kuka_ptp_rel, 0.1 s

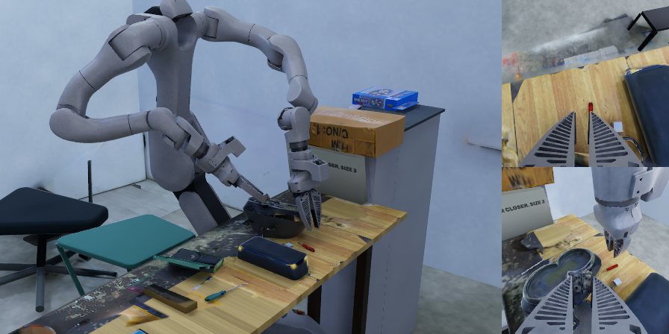R joints -133 -24 0 -153 4 -52 18, 337 -107 150, 62 41 -67, 55 -83 0, 32. L joints 6 1 111 -64 -132 40 43, 512 -112 80, 23 -11 -97, -53 -85 -3, 22. Camera 882 -1666 849, -33 88 -34, 94 35 0

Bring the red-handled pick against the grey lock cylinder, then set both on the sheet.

R: PTP_REL {A1 1.47, A2 0.03, A3 -0.72, A4 0.25, A5 0.05, A6 -1.08, A7 -0.13}
R: GRIP(0.0)
L: PTP_REL {A1 -0.47, A2 1.03, A3 0.02, A4 -1.04, A5 0.19, A6 0.16, A7 -0.41}
L: GRIP(22.8)
